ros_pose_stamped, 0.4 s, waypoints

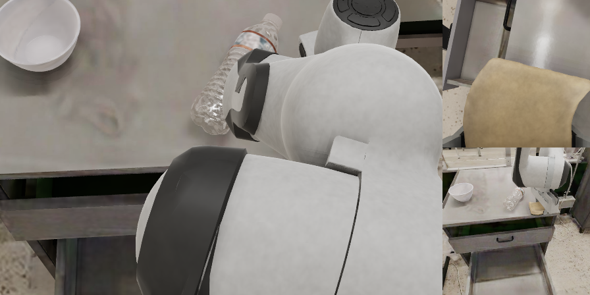R 605 -164 24, -1 1 -100, 97 26 -1, 62. Camera 140 -24 905, 45 1 -89, 2 -100 0
pose: {position: {x: 0.6052, y: -0.1639, z: 0.0237}, orientation: {x: -0.608, y: -0.794, z: -0.001, w: 0.006}}
gripper: {position: 0.0617}

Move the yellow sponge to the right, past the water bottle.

pose: {position: {x: 0.6072, y: -0.1639, z: 0.0157}, orientation: {x: -0.614, y: -0.790, z: 0.001, w: 0.004}}
gripper: {position: 0.0564}
